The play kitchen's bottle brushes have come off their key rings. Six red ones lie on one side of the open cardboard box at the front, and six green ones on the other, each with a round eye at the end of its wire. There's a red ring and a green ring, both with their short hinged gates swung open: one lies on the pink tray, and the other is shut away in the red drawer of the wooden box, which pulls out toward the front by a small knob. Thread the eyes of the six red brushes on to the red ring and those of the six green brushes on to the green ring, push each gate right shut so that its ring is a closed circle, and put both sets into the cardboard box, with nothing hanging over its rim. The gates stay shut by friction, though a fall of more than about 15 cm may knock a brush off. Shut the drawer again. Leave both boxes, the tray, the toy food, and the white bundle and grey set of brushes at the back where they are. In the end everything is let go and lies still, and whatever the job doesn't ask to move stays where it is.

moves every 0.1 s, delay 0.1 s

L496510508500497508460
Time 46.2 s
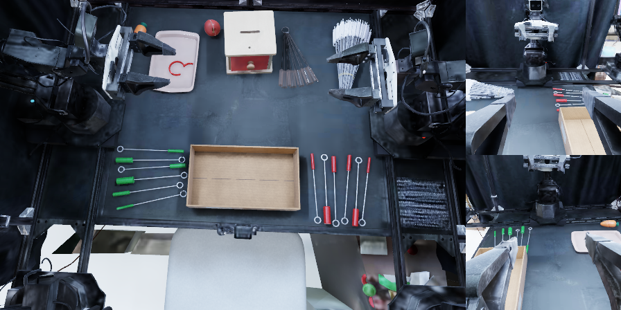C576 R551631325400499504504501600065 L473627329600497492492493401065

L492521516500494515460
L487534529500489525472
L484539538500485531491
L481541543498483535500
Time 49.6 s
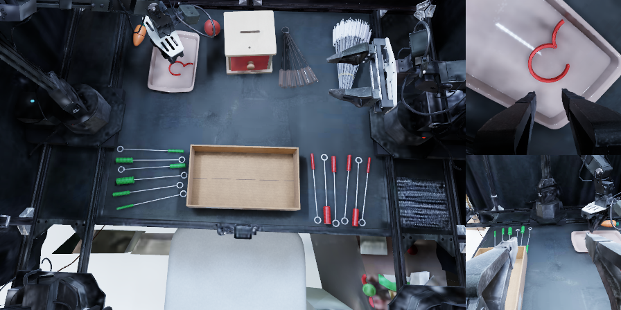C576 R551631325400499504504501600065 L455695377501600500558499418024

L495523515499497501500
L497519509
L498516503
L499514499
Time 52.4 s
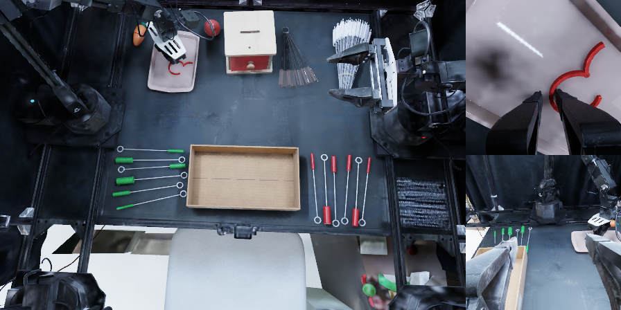C576 R551631325400499504504501600065 L453707383500600500561500421009

L502501498
L502501497
L502501497
L502487498
L502473498
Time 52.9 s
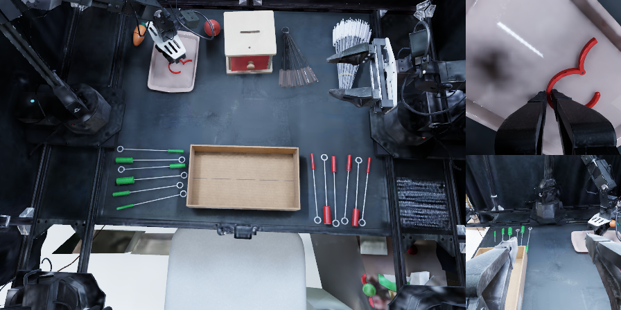C576 R551631325400499504504501600065 L453707383499600499561500421004

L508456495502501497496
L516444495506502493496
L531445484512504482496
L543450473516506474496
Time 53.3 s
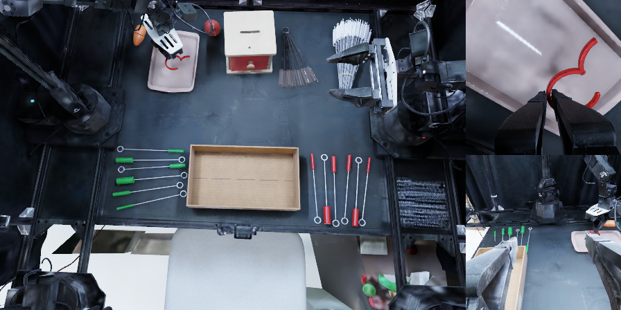C576 R551631325400499504504501600065 L454695380503600501560499420002

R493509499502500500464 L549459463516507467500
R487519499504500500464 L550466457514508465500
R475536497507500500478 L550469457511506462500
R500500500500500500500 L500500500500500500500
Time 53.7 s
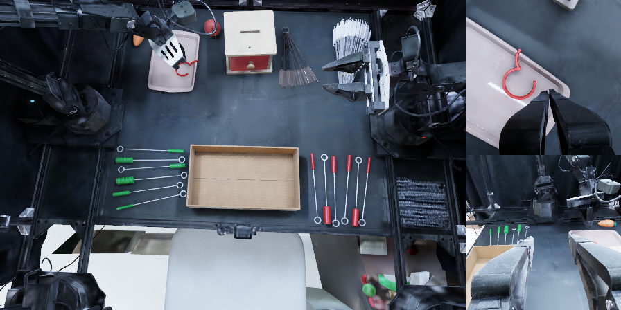C576 R547636326400499505505498600031 L470682366541590515552490415000

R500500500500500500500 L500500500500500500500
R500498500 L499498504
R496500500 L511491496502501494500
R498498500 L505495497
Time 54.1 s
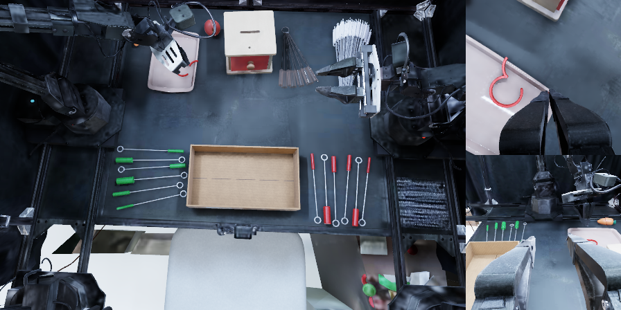C576 R546638326400500505505497600030 L471682365545588516552489415000

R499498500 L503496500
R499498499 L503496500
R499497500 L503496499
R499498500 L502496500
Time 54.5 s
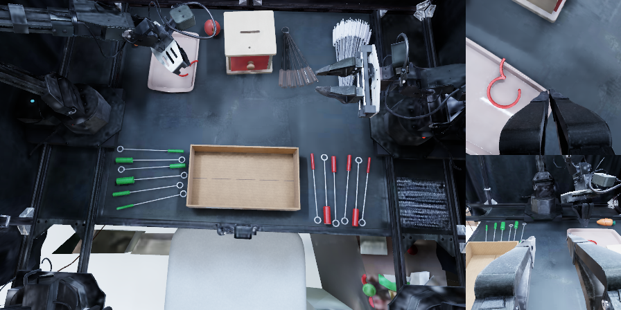C576 R546638326400500505505496600030 L472681364545588516552488415000

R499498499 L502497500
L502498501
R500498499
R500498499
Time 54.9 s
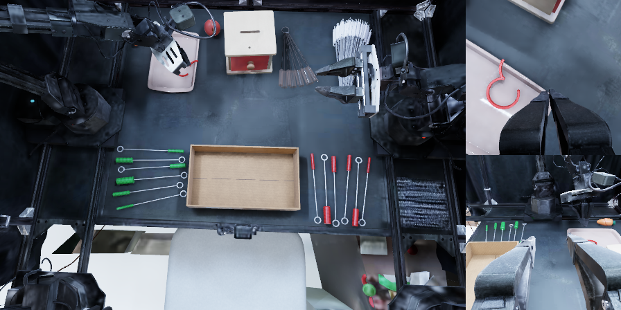C576 R546638326400500505505496600030 L472681364546588516551488415000

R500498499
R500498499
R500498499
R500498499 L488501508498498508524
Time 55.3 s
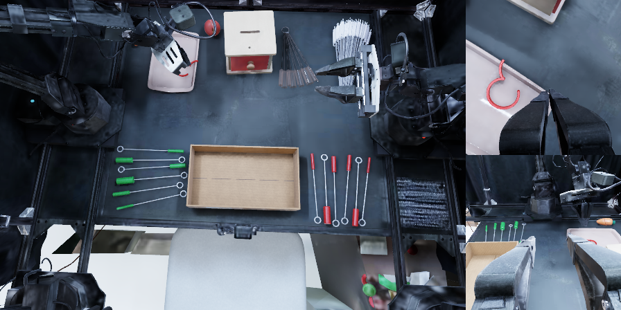C576 R546638326400500505505496600030 L472681364546588516551489415000

L476503515496497515524
L468515523491497526517
L467524528487497532500
L478529521487500528500
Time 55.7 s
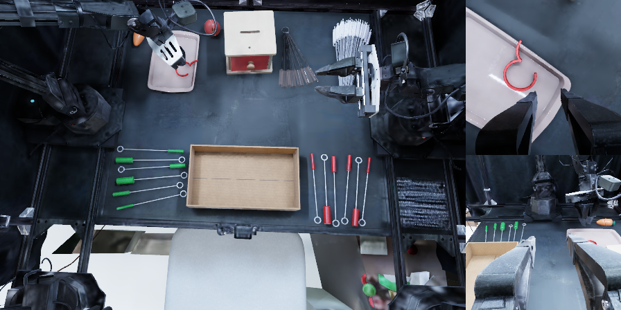C576 R546638326400500505505496600030 L465684369526596511555495416022

L490528513489503522500
L498518506493503512500
L499508503497501505500
L498502502
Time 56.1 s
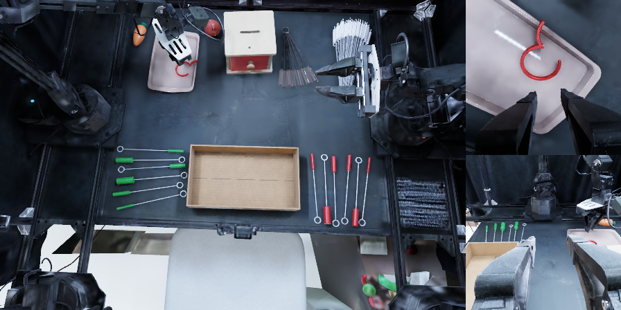C576 R546638326400500505505496600030 L462692373502600500554499416023

L498500502
L498500502
L498500502
L498500501
hold
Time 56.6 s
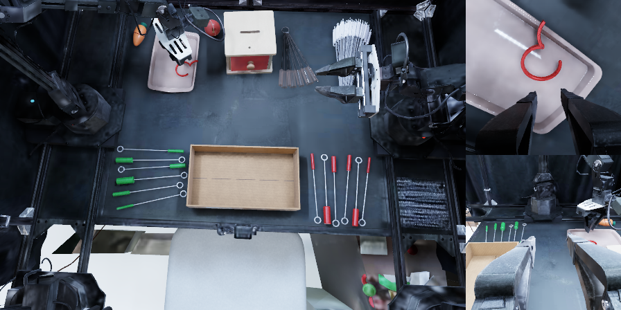C576 R546638326400500505505496600030 L462692373502600500554499416023

hold
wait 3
L498507504499492500500
L495513507499484501500
L492519511499476501500
